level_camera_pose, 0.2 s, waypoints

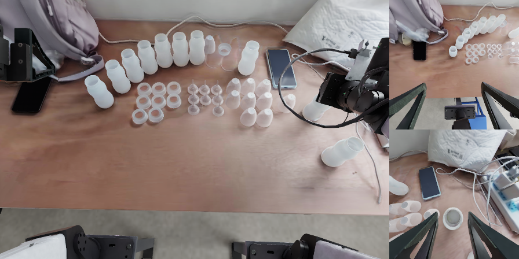R 340 438 318, 21 71 67, 95 1 -32, 54. L -279 260 233, 3 89 46, 100 -2 -2, 98. Camera 564, 0 90 43, 100 1 0
R585610330521571567595501468054 L430565308503589546600498498098

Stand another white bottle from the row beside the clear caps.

R574598337507568573599503488059
